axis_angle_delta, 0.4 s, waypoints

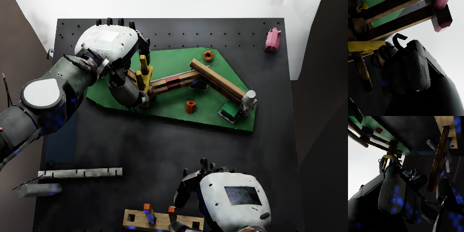R 276 -14 152, 15 93 -34, -99 15 0, 19, tips 41 93 65, 42 48 70, 23 74 2, 36 73 -13, 47 71 -29. L 537 42 98, -7 -73 -68, 100 -6 -4, 56, tips 34 -113 79, 31 -30 82, 25 -73 17, 41 -70 5, 56 -67 -8. Camera 153 -24 854, 38 1 -93, -4 -100 -3

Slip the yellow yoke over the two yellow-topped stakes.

right position: 0.2 1.0 -2.4; rotation: -0.63 -0.23 -0.74 0.2; gripper: 2.5; thumb: 0.0 0.0 0.0; index: 0.0 0.1 0.0; little: 0.0 0.0 0.0
left position: 0.0 0.0 0.0; rotation: -0.52 0.63 0.58 0.2; gripper: 4.1; thumb: 0.0 -0.1 0.0; index: 0.0 0.0 0.0
